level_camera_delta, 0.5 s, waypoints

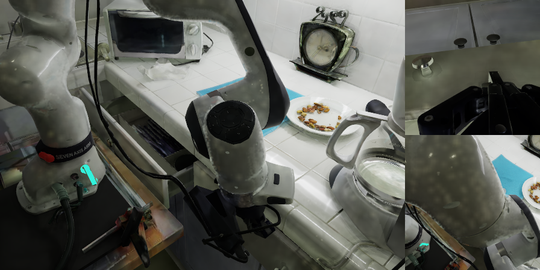R 115 560 405, 22 96 18, -54 -3 84, 0. Camera 691, 0 60 80, 100 -1 0

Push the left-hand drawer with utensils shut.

R402491512510492523501
